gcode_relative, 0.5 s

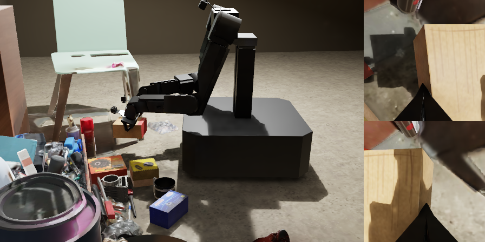R 578 -51 179, 38 23 -90, -5 -96 -27, 0. L 589 79 178, 29 -32 -90, -22 -94 27, 0. Base. Camera 257 1995 926, 3 -94 -34, -100 -3 0

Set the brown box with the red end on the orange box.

T1 G91 G1 X16.2 Y24.5 Z3.5 A-0.3 B-0.3 C0.3 S0.0
T2 G91 G1 X15.9 Y22.1 Z3.3 A-0.2 B-0.3 C0.0 S0.0
